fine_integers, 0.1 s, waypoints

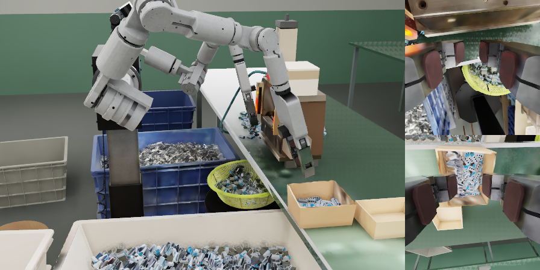R 594 -517 174, 34 8 -94, 0 100 8, 54. L 582 90 128, 23 -17 -96, -18 -97 13, 38. Camera 84 -1769 769, 13 93 -34, 99 -14 0
59364,-51688,17420,135,27935,1152,5353,58232,8956,12814,29524,-2487,3744,3830

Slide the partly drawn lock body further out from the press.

59351,-51693,17369,172,27970,1203,5138,58288,10243,11950,29749,-2140,3763,3673
